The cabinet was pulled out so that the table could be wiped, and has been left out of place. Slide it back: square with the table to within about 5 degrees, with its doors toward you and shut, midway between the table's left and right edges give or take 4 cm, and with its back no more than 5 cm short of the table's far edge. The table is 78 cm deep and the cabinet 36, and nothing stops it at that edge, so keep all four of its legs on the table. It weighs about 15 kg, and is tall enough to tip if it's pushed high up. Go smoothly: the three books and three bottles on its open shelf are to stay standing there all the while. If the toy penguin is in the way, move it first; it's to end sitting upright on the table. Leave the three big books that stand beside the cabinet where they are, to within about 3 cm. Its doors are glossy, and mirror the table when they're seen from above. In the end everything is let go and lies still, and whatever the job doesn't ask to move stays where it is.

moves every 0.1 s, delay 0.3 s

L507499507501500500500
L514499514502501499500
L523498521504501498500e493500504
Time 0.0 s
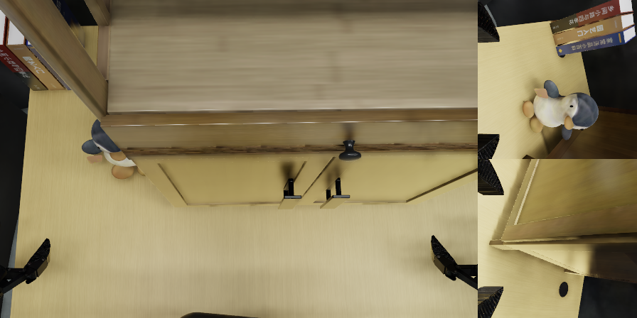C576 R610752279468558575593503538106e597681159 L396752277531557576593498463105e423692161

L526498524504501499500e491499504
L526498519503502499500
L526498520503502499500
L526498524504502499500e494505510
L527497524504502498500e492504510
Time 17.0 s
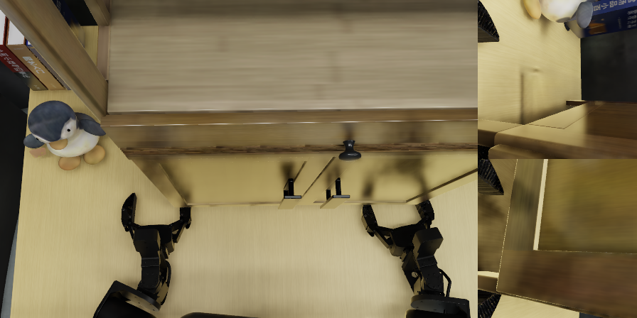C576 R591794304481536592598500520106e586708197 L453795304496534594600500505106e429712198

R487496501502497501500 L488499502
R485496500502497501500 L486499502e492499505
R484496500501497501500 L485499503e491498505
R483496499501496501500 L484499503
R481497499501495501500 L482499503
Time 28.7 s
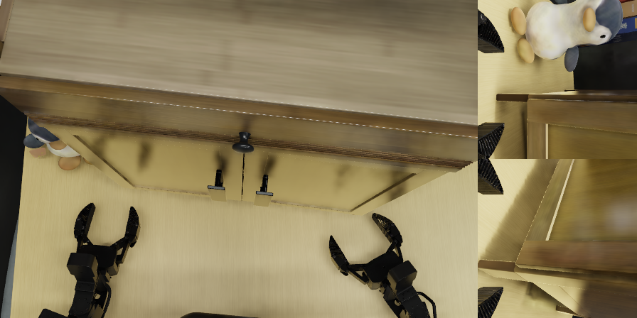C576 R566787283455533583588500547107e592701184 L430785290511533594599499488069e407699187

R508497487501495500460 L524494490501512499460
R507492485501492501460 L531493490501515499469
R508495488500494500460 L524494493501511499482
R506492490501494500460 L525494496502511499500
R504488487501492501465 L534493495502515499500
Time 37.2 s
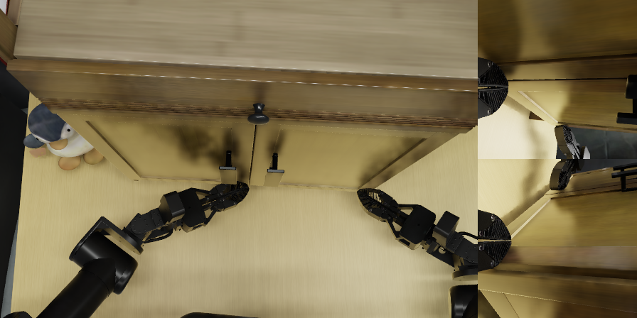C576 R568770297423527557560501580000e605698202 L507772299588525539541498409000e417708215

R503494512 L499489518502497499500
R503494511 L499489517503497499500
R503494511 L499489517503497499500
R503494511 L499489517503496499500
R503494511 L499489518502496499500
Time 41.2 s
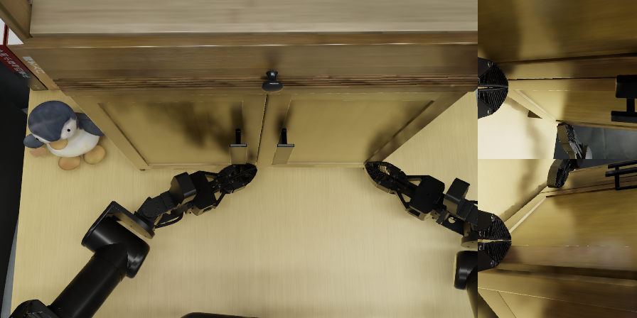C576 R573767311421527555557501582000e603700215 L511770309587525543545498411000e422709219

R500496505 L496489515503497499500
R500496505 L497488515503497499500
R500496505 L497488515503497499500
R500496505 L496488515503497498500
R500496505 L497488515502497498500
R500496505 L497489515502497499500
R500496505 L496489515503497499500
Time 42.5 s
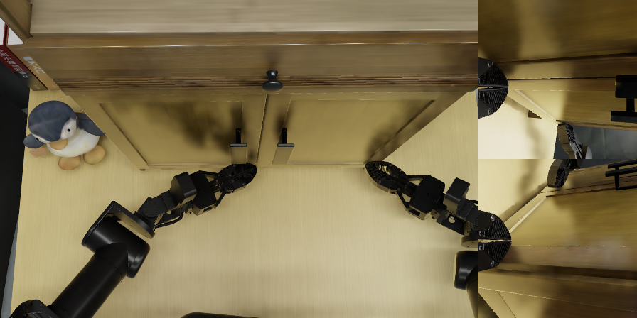C576 R573767311421527555557501582000e603700215 L511770309587525543545498411000e422710219

R501495510 L498488519503497499500
R501495510501500501500 L498488519503496498500
R501495510 L497488519503496498500
R501495510 L497488519503497499500
R501495510 L497488519503497499500
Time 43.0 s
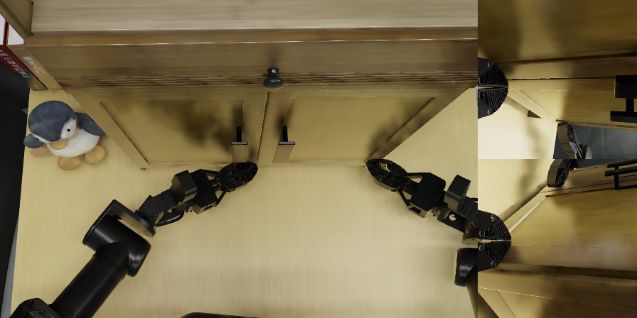C576 R573767313421527555557501582000e603700217 L511770311586525544546498411000e423710220

R501495510 L497488519502497499500
R501495509 L498488518502496499500
R501495509 L498488518503496499500
R500495509502500501500 L497488519503497499500
R500495509 L497488519503497498500
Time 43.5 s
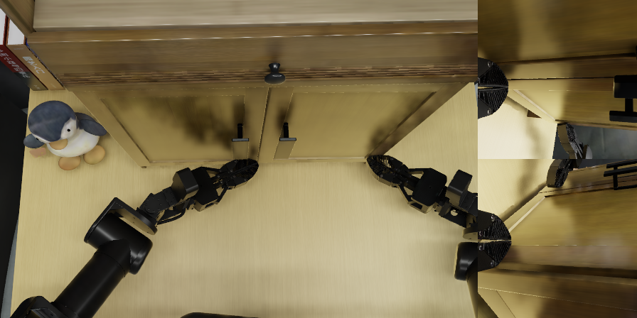C576 R574766315420527554557501582000e602700219 L512770312586525544546498411000e423710221

R500495510 L497487519503496498500
R500495510 L497487519502496499500
R500495509 L497487519502497499500
R500496509501500500500 L497487519503497499500
R500496509 L497488518503496498500
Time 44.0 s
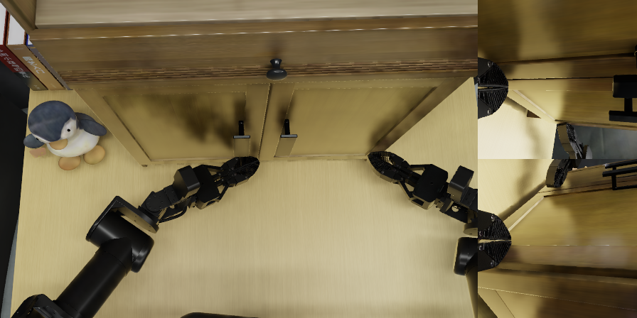C576 R574766317420526554556501583000e602700222 L512770314586525545547498412000e424710221

R500496509 L497488518503496498500
R499496505 L497490514503497499500
R499497502 L498491509503497499500
R499497502 L497491509503497499500
R499498501 L498493507502498499500
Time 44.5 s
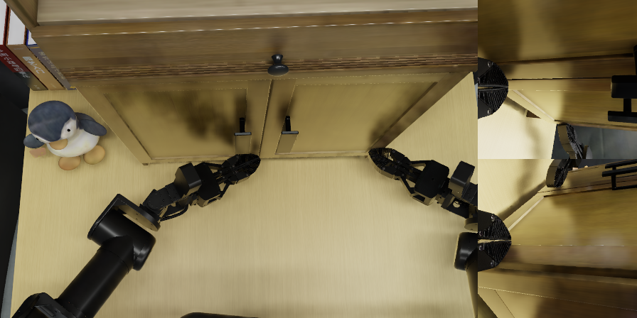C576 R575766318420526554556500583000e601700224 L513770315585525546548499412000e425710222

R499498500 L498494505
R499499499 L499495503
R500499498 L499496501
R500500498 L499498500
R499501497 L500500498
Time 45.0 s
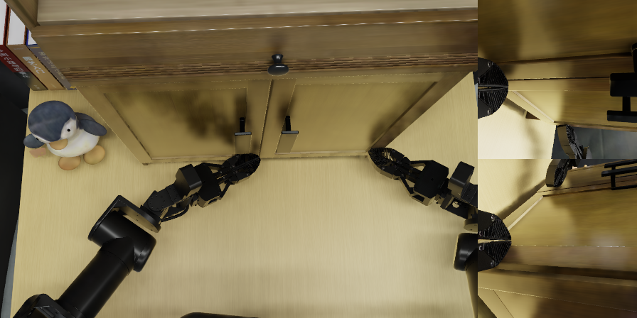C576 R574765318420526554556500583000e601700223 L513769315585524547549499413000e425710221

R499502497 L500501498
R499501497 L500501498
R500501498 L500501498
R500502498 L500501498
hold
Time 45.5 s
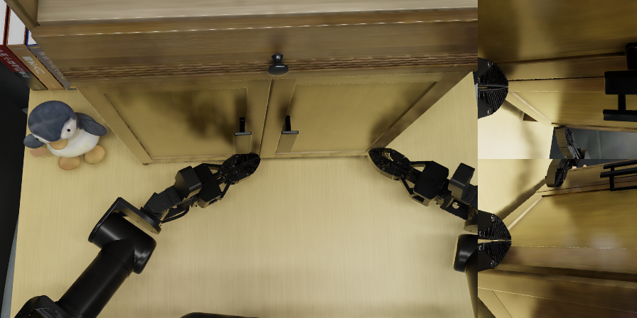C576 R574765318420525554556499583000e601700223 L512768315584523549550500413000e425710221

hold
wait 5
R503501489499502499500 L497502490499497501500
R506502479498504499500 L494503479499494502500
R508502466497504498540 L492502467497492502540
R509500463497505497540 L491499464497491502540
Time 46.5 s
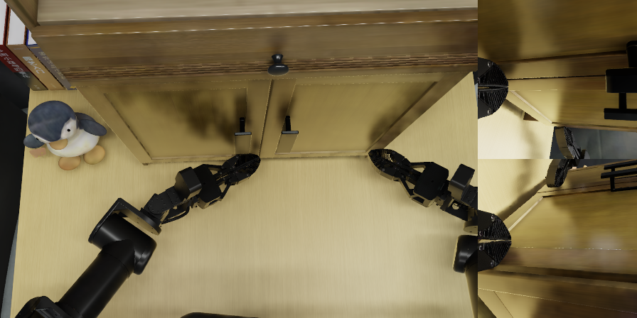C576 R575765316422526556558500581000e604699217 L512768313582524551553501415000e422710215

R509500462497505497540 L491498464497491503540
R509486460497506498540 L490484463496489504540
R511471458496507497540 L489469461496487504540
R509466461496506497540 L492462465497488503540e483481453
R504467467496504497540e523448466 L494464471497490502540e490483460
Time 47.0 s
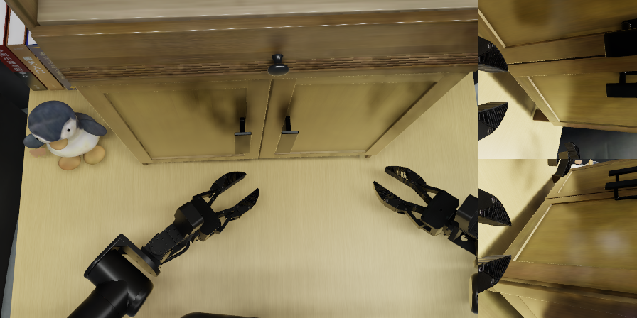C576 R582761300431531565568500573055e614688198 L506765296569532565569500427056e414705198

R502477476497502498530e512464478 L495473481498494501529
R502483484499500500518 L496482487499499500517
R501493492499499500508 L497493494500500500507
R499498497 L499498498
hold
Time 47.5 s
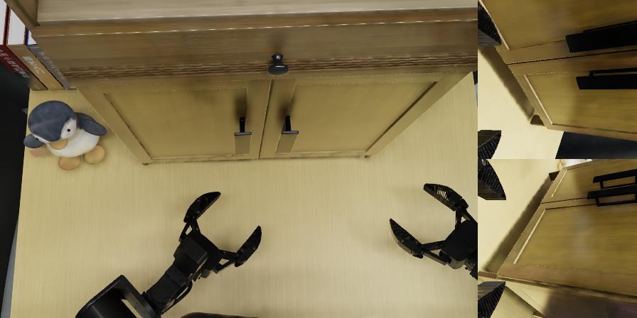C576 R585748288436536568573500569103e623671185 L504751286560536571576500435105e409699184

hold
hold
hold
hold
hold
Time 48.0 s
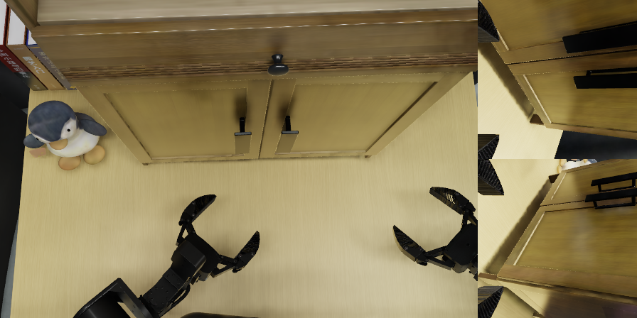C576 R585748288435536567572500569105e624669184 L504751285560535571576500435106e407698183

hold
hold
hold
hold
hold
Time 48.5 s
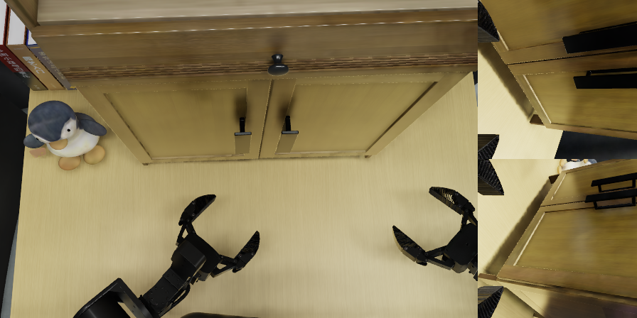C576 R585748288435536567572500569105e624669184 L503751285560535572576500436106e407698183

hold
hold
hold
hold
hold
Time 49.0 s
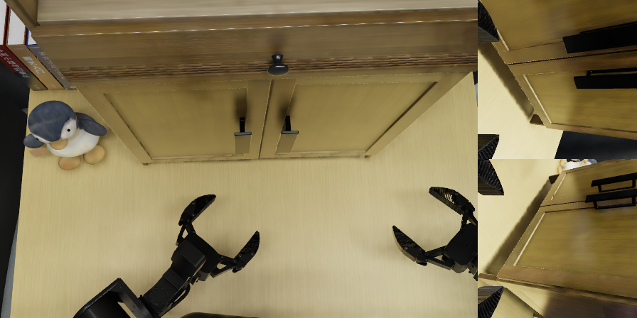C576 R585748288435536567572500569105e624669184 L503751285560536572576500436106e407698183

done
